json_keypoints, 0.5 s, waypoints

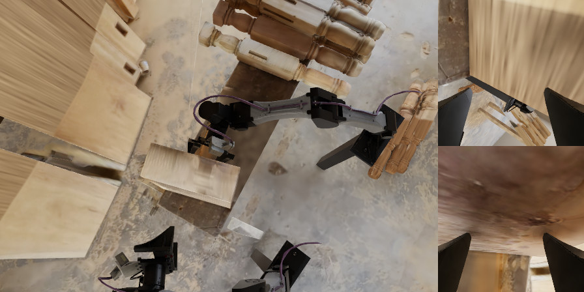R 422 183 100, -28 94 -19, 87 33 37, 87. L 348 413 207, 53 -66 -54, 34 -42 84, 87. Camera 271 290 1239, 12 -17 -98, -80 -60 0
{"right": {"points": [455.8, 69.7, 123.3, 375.8, 165.0, 80.9, 468.9, 200.4, 120.0]}, "left": {"points": [284.5, 492.3, 271.5, 365.8, 391.1, 252.0, 330.0, 435.7, 162.2]}}

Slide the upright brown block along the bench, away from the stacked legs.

{"right": {"points": [435.4, 94.2, 107.6, 348.5, 184.4, 67.9, 440.6, 225.5, 103.5]}, "left": {"points": [284.6, 492.3, 271.7, 366.0, 391.0, 252.3, 330.0, 435.9, 162.1]}}
